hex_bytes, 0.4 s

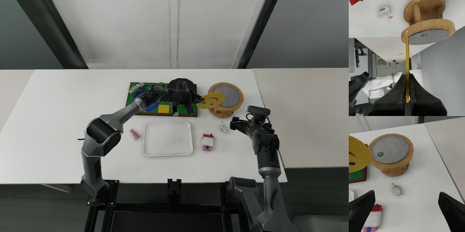R 310 672 375, 13 69 71, 98 3 -21, 100. L 120 671 494, 88 44 20, -18 -8 98, 4. Camera 907, 0 86 52, 100 0 0

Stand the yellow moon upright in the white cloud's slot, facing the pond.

7CA65684F9035F0ACB0009197F274D80B81B8D0FFF
